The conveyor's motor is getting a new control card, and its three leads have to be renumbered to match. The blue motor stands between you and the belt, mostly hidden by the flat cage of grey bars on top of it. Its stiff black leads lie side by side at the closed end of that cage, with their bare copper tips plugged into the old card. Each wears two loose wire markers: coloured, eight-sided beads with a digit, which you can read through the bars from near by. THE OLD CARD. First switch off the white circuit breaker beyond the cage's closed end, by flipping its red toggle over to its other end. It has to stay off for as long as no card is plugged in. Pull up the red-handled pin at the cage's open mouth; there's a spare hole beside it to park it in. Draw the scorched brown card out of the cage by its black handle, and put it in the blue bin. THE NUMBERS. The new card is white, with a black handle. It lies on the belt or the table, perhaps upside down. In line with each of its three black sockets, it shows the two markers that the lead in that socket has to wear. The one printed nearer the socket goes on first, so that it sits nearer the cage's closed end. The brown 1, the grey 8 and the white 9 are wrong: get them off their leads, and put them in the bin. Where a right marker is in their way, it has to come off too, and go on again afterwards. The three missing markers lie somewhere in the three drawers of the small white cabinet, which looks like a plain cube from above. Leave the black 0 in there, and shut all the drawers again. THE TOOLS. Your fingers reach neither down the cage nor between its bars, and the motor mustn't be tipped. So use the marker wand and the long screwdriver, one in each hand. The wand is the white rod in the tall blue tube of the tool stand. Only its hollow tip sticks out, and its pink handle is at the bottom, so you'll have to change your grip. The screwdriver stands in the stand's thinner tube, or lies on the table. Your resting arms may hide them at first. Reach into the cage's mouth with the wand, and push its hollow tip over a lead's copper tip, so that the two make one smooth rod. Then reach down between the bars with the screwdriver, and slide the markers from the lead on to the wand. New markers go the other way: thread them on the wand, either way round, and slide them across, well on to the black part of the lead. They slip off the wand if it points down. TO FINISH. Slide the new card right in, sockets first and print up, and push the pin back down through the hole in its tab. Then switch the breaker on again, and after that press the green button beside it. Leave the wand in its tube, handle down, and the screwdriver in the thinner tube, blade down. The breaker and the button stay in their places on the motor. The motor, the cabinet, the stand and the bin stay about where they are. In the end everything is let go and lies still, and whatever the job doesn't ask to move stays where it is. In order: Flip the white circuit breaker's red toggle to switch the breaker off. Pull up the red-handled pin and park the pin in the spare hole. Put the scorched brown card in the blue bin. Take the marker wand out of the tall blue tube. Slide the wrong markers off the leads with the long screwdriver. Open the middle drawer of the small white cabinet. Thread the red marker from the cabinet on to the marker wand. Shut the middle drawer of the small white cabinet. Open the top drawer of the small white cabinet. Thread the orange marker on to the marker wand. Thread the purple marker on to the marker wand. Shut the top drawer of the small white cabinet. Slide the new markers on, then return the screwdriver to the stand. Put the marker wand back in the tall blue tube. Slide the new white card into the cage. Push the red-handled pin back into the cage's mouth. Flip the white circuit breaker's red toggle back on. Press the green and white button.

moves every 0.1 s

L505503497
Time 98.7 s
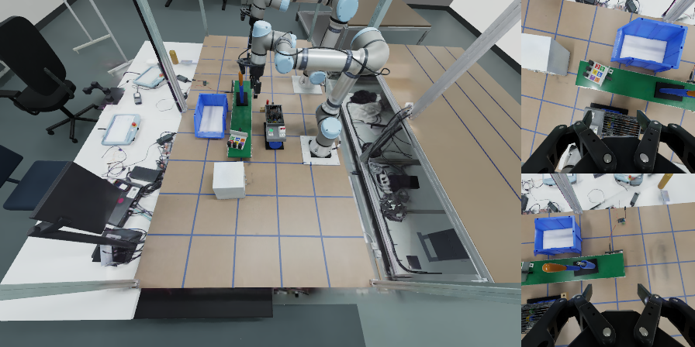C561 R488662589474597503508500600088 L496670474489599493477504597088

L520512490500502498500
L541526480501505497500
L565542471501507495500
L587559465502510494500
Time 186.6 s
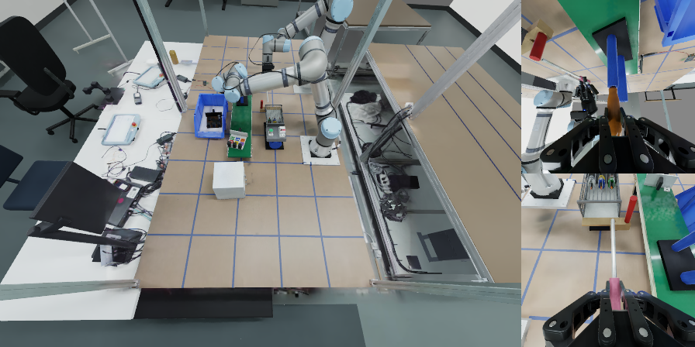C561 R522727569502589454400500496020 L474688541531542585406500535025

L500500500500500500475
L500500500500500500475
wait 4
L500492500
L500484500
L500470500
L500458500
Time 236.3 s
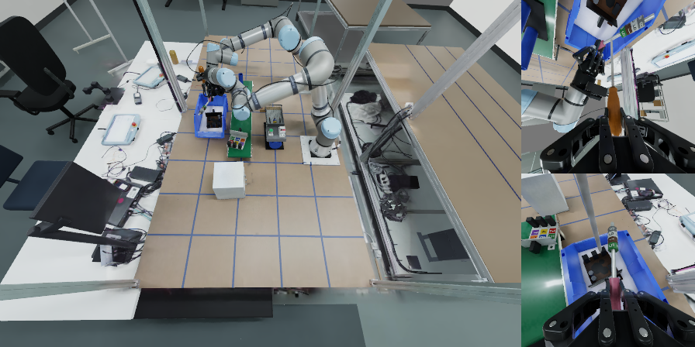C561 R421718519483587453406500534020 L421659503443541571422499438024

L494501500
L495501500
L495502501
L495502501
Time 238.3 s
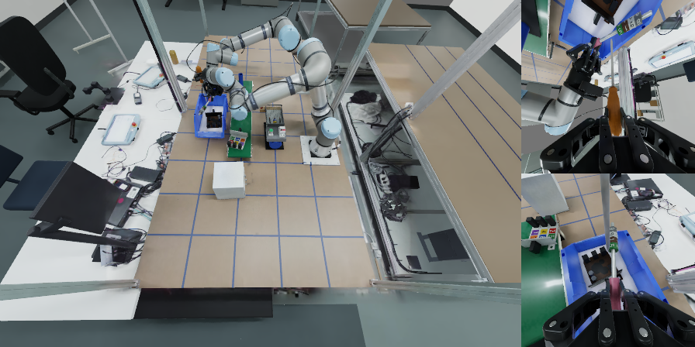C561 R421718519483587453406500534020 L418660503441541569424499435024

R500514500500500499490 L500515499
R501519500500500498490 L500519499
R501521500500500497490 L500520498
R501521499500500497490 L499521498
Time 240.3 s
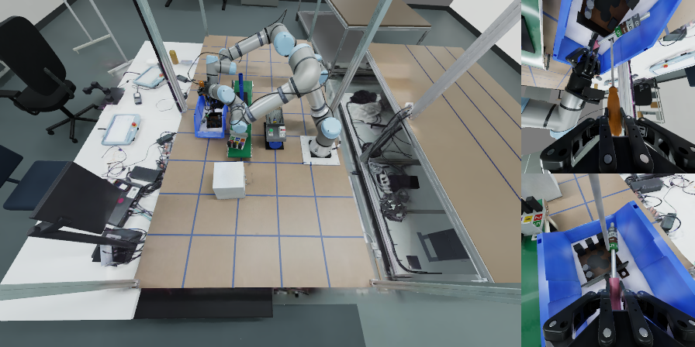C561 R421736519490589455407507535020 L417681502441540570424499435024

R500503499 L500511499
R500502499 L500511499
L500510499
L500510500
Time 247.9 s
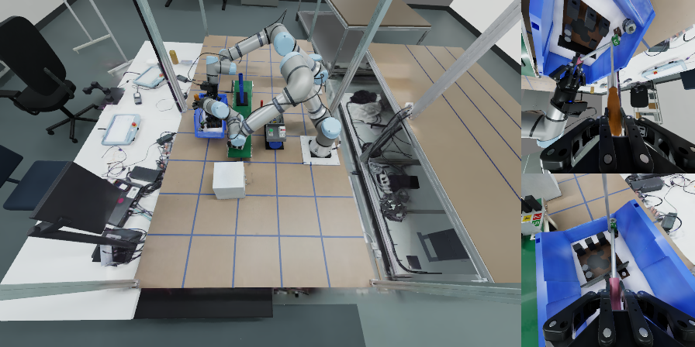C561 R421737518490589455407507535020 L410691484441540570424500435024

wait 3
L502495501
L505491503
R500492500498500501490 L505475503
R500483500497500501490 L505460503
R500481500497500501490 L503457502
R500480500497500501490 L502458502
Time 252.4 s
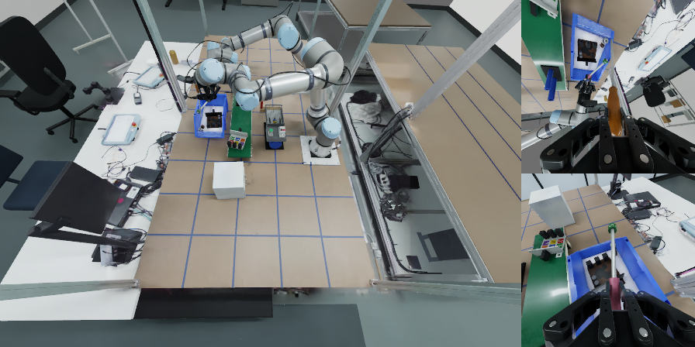C561 R421716518485581443406507534020 L425644463456560567411479460024

L512483484493505502490
L512482484493505501490
L512482483493505501490
L512482483492505501490
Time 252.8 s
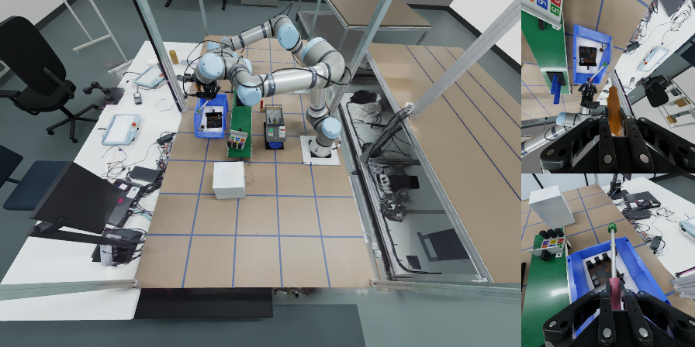C561 R421716518485581443406507534020 L428641459458564565409476465024

L512484485493505501490
L512484485493505501490
L512484485493505502490
L512483484493505502490
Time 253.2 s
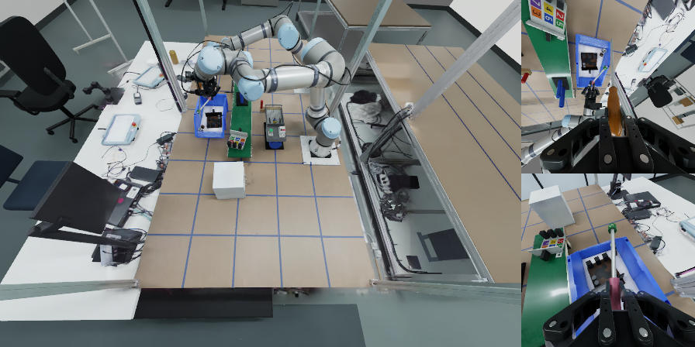C561 R421716518485581443406507534020 L430638455460567563408473471024

L512483484493505502490
L512482484493505501490
L512482484493505501490
L512482483492505501490
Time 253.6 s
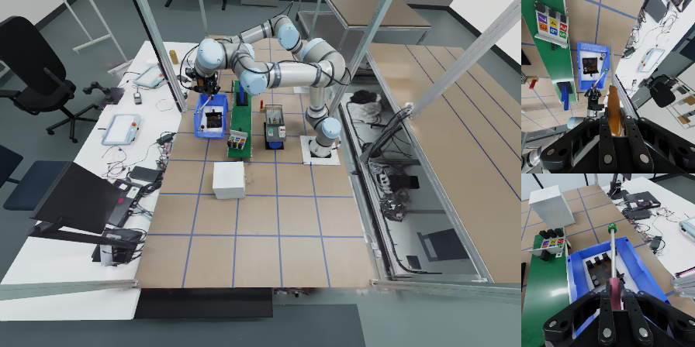C561 R421716518485581443406507534020 L433633451462570561407471476024

L511485485493505501490
L510487484493505501490
L510487484493505501490
L510486484493505501490
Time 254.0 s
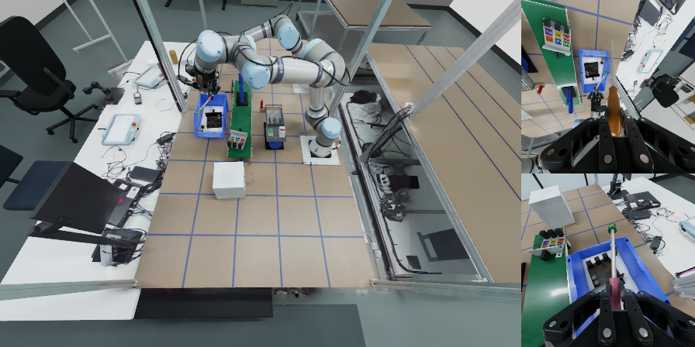C561 R421716518485581443406507534020 L435630447464573558407469482024

L511486483493505501490
L511485483493505501490
L511485483493505501490
L511485483493505501490
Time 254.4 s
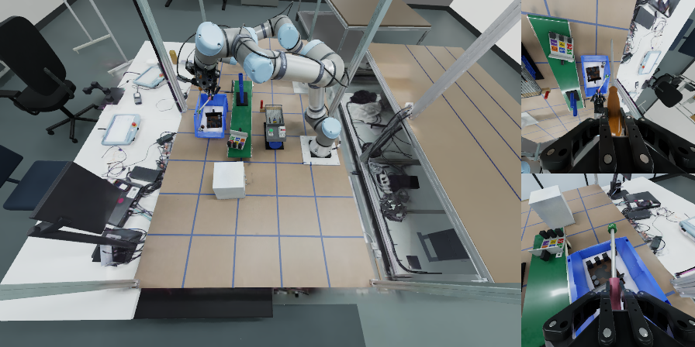C561 R421716518485581443406507534020 L438627444465576555406467487024

L510487484493505501490
L510488485494505501490
L509489486494504501490
L508489488495504500490
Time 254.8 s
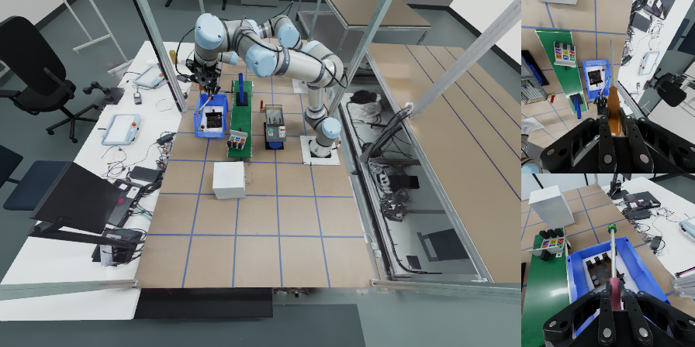C561 R421716518485581443406507534020 L440623440467579552406466493024

L508490489495504500490
L507491490495503500490
L506492490496503500490
L506493491496503501490
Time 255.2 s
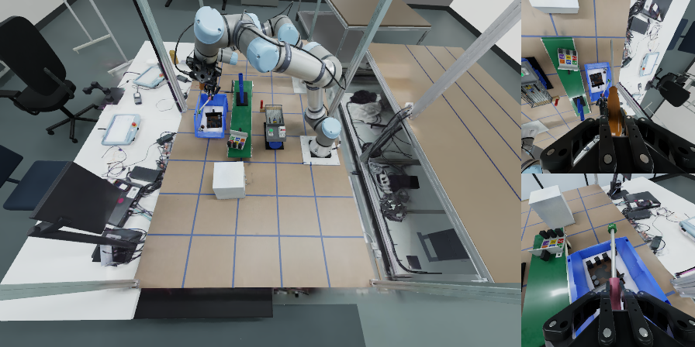C561 R421716518485581443406507534020 L442621437469581550406465497024

L505493492497502501490
L505494493497502501490
L504494493497502500490
L504495494498502500490
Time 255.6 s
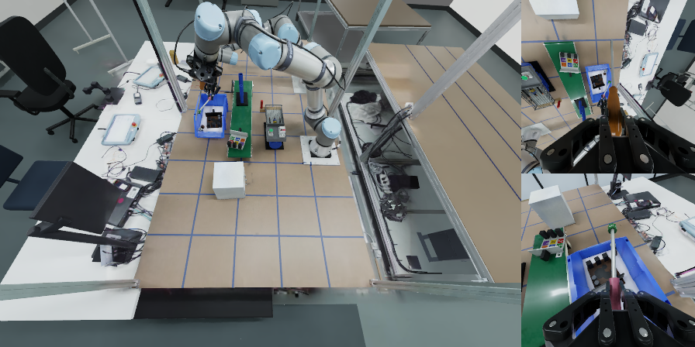C561 R421716518485581443406507534020 L443620436469582549406465500024

L503496495
L503496495498501500490
L503497496
L503497496498501500490
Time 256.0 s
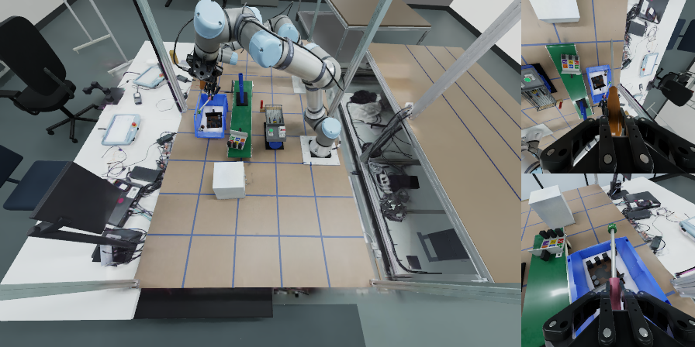C561 R421716518485581443406507534020 L444619435469582548406465501024

L502497496
L502497496
L502497496498501500490
L502498497
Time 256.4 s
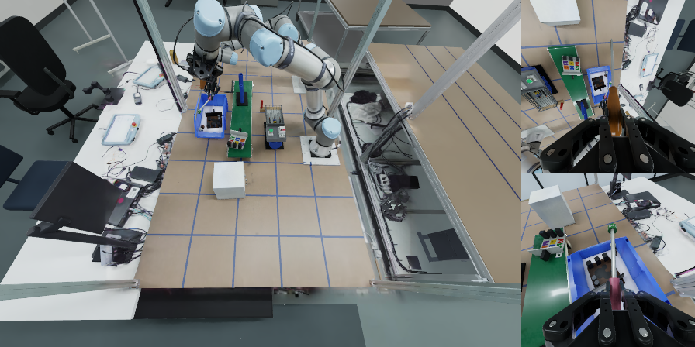C561 R421716518485581443406507534020 L444618434470583547406465502024

L502498497
L502498497499501500490
L502498497499501501490
L502497497
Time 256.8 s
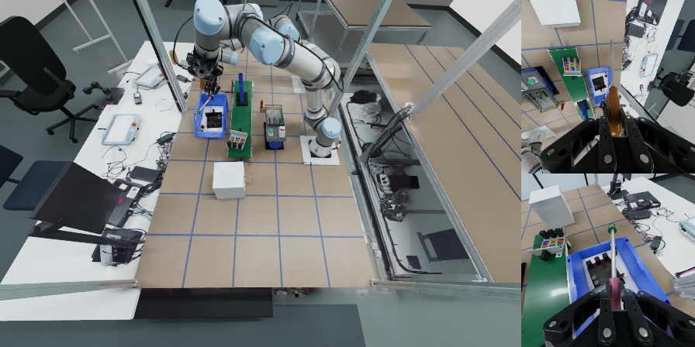C561 R421716518485581443406507534020 L445617433470583547407465503024

L502497497498501501490
L502497497
L502497498
L502498499
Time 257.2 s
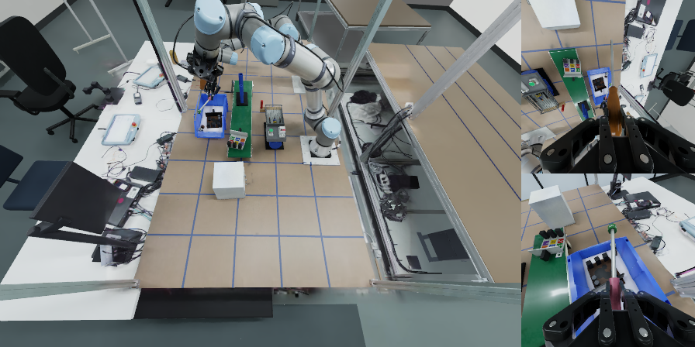C561 R421716518485581443406507534020 L445617432470584546407464504024

L501498499
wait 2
L502502496499501500490
L504511483497503501490
L508524464493505503490
L514540443488508504490
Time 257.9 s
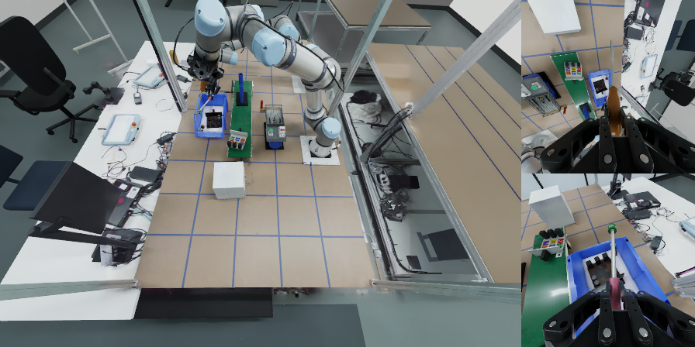C561 R421716518485581443406507534020 L446619428470585544407463507024

L523556423483510506490
L534571408479513506490
L547583400476515505490
L540567422481512503490
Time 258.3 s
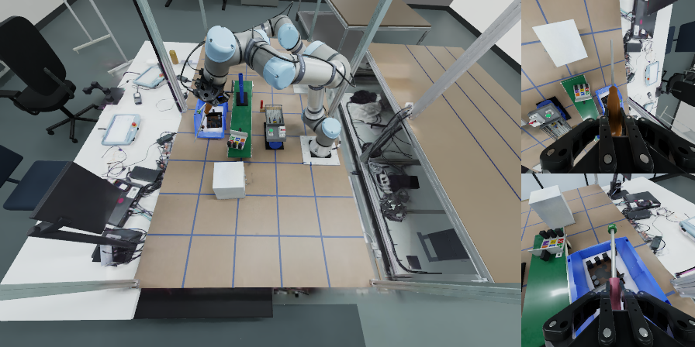C561 R421716518485581443406507534020 L453634408469589533411461522024

L549572423481513502490
L556574427481514501490
L563579428480515500490
L567578434481515499490
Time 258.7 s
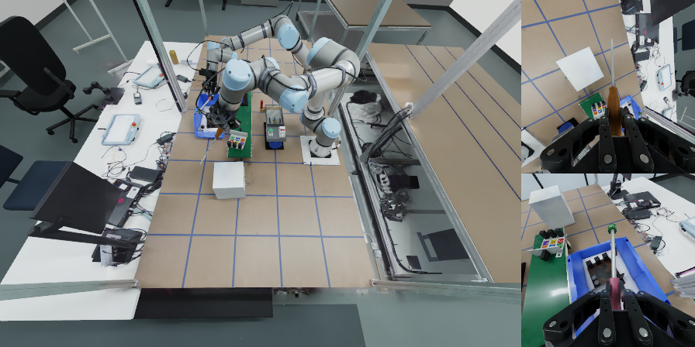C561 R421716518485581443406507534020 L465652390471593521415465538024

L562570446483513498490
L550554461488510498490
L534536476492507499490
L520521486496504499490
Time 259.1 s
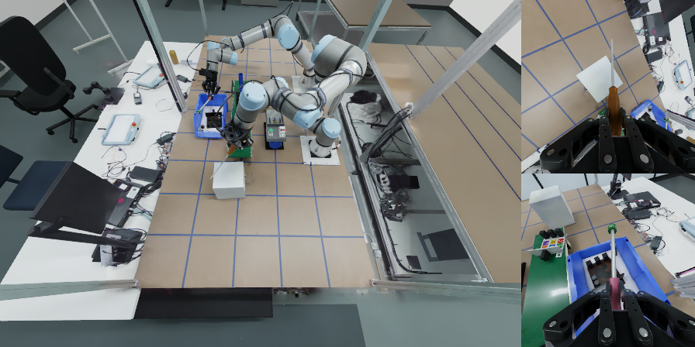C561 R421716518485581443406507534020 L478666379474596513418471550024

L511511493498502500490
L505506497
L502503499
hold
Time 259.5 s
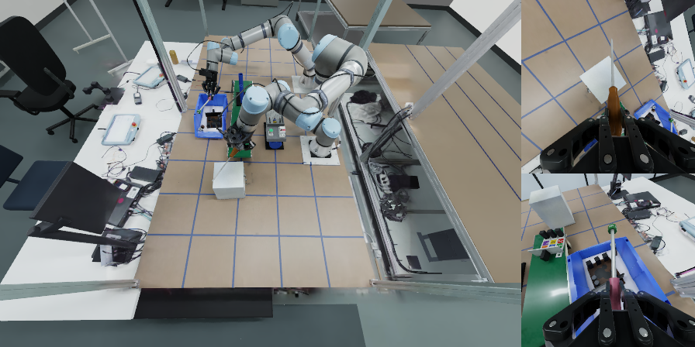C561 R421716518485581443406507534020 L480668378475596512419472551024

hold
hold
hold
L500503497
L499511488498502501490
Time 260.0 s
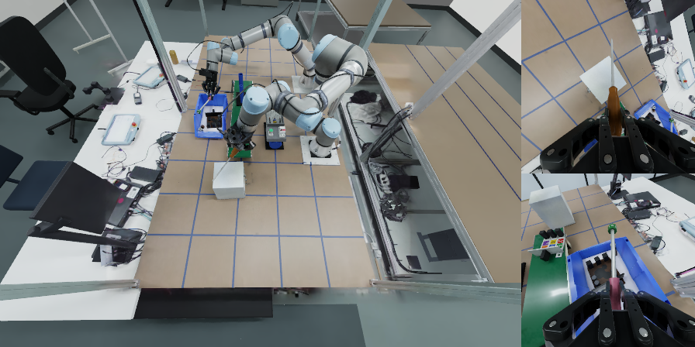C561 R421716518485581443406507534020 L480668378474596512419472551024

L499525475496503502490
L500542459494505503490
L503560443492507503490
L508575430489509504490
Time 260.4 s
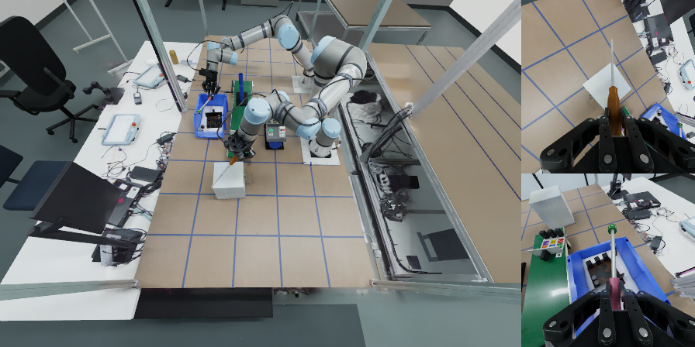C561 R421716518485581443406507534020 L480674371473596509421472555024

L515588420487510504490
L524598415485511505490
L522578434488509503490
L529582435487509503490
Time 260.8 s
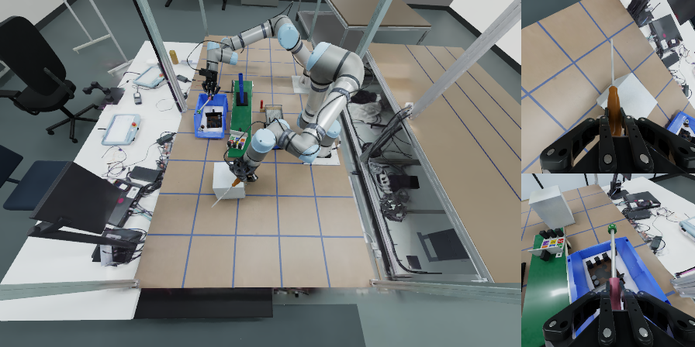C561 R421716518485581443406507534020 L483695352469595501427475564024

L537585438486510502490
L546592437484511502490
L554595440483512501490
L559592446482512500490
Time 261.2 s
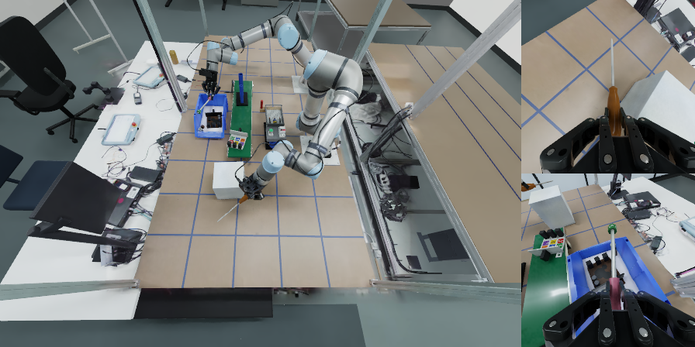C561 R421716518485581443406507534020 L493717335466594491434483573024

L560585455483511499490
L558575464484510498490
L553564473486509498490
L545551481489507498490
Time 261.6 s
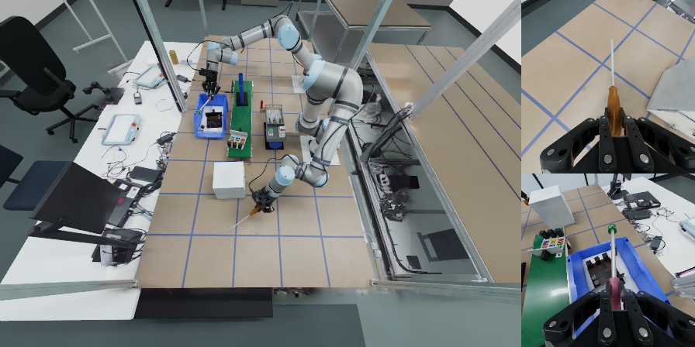C561 R421716518485581443406507534020 L507736326466592481441495580024

L534537488492505498490
L522524493495503499490
L513514497497502499490
L507508499
